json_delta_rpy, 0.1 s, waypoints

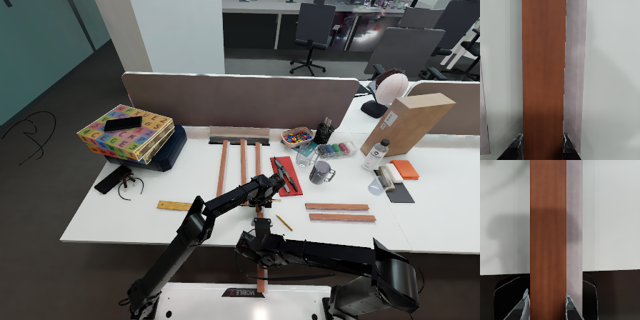R 183 -70 50, 43 -2 -90, -4 -100 1, 24. L 378 -74 16, 31 1 -95, -3 -100 -1, 24. Camera -59 14 813, 66 0 -76, 2 -100 2

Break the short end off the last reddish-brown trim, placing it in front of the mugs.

{"right": {"position": {"x": 9.4, "y": -40.6, "z": 15.3}, "rotation": {"roll": -0.5, "pitch": -0.1, "yaw": 0.5}, "grip": 0.09}, "left": {"position": {"x": 0.1, "y": 0.0, "z": -0.3}, "rotation": {"roll": -0.3, "pitch": 0.2, "yaw": -0.1}, "grip": 0.14}}
